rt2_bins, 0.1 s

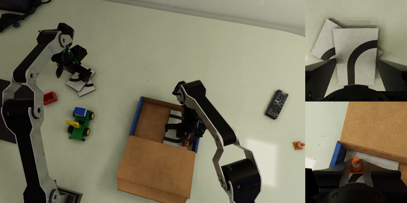R 294 -91 35, -47 -12 -88, -25 97 0, 20. L 463 403 27, 0 0 -100, 31 95 0, 72. Camera 155 0 771, 34 9 -94, 24 -97 -1

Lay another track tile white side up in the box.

0 128 129 130 128 129 128 159 128 129 128 128 128 127 95
